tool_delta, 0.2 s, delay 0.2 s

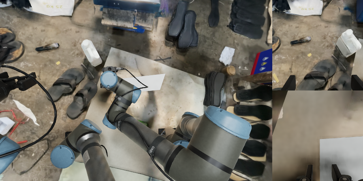R -62 912 69, 0 100 0, 100 0 8, 34. L -358 526 79, 0 87 48, 100 0 1, 88. Camera 949, 10 99 4, 100 -10 0

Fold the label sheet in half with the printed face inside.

R500500505500500500499
